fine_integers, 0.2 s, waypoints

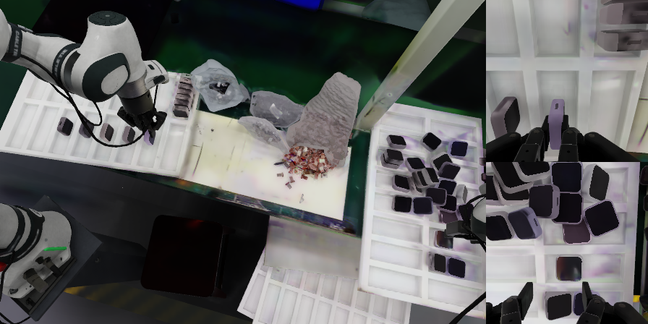R 614 -483 104, 2 5 -100, 38 -93 -4, 61. L 390 346 59, -21 -11 -97, 44 -90 1, 16. Camera 245 -95 853, 27 20 -94, 58 -81 0
61438,-48336,10354,-30406,-5955,-438,6098,39032,34589,5921,29771,6960,-3598,1636

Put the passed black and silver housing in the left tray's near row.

62153,-49151,8907,-30767,-5843,-239,6074,39150,34509,5653,29708,6926,-3660,0
